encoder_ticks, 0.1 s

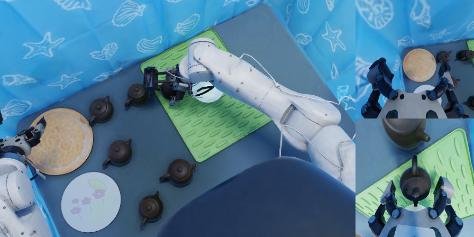R joints -35 -66 37 -60 -48 -34 60, 527 -139 25, 18 33 -93, 88 -48 0, 104. L joints 66 -71 -89 -103 66 -3 -67, 560 293 223, 76 -12 -64, -15 -99 0, 120. Camera 193 21 1029, 23 -13 -97, -49 -87 0
1649,1294,2471,1368,1502,1660,2735,104,2797,1237,1031,878,2798,2011,1283,120

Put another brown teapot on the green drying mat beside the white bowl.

1661,1314,2488,1304,1550,1669,2806,104,2797,1237,1031,878,2798,2011,1283,120
